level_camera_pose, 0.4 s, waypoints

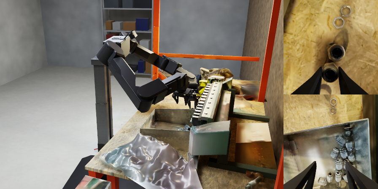R 244 611 1528, 11 98 18, 86 0 -50, 52. L 363 759 1772, -1 89 -46, -100 1 5, 29. Base. Camera 797, 0 34 94, 100 0 0
R561653632511598518586500450052 L591690693499589454400501505029 B500500500

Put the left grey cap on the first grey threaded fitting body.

R561653632511598519587500450052 L591690693499589454400501505062
